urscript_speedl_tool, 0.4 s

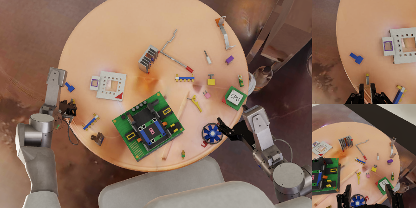R 208 1070 220, -36 59 72, 89 -1 45, 70. L -277 1245 294, 10 87 49, 98 0 -20, 13. Camera 1304, 0 97 23, 100 0 0

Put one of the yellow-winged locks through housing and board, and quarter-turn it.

speedl(in_tool([0.000, 0.000, 0.000, 0.00, 0.00, 0.00]), a=5) # right
rq_move(0) # right
speedl(in_tool([0.001, 0.000, 0.018, 0.00, 0.00, 0.00]), a=5) # left
rq_move(210) # left
